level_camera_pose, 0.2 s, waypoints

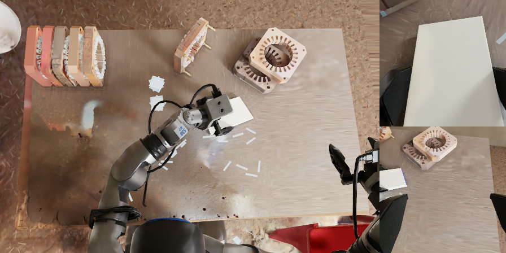R 363 616 90, -14 60 79, 99 1 17, 82. L 141 843 209, 74 63 25, 34 -2 -94, 76. Camera 860, 5 98 20, 100 -5 0
R591654273486560579599501517082 L535711302574563525534498406076

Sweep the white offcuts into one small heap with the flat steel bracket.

L539712296575565515522498402061
